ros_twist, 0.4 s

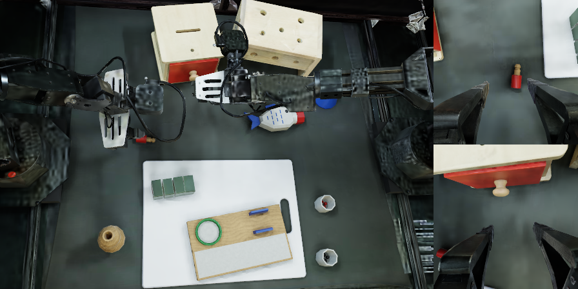R 145 60 87, 44 25 -86, 15 -97 -21, 47. L 62 215 92, 8 -53 -85, -100 0 -9, 45. Camera -252 200 863, 32 -18 -93, -6 -98 17

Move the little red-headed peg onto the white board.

right_twist: {linear: {x: 0.043, y: 0.015, z: 0.007}, angular: {x: 0.04, y: -0.03, z: 0.01}}
right_gripper: {position: 0.046}
left_twist: {linear: {x: -0.009, y: 0.025, z: -0.044}, angular: {x: 0.37, y: 0.08, z: -0.11}}
left_gripper: {position: 0.044}
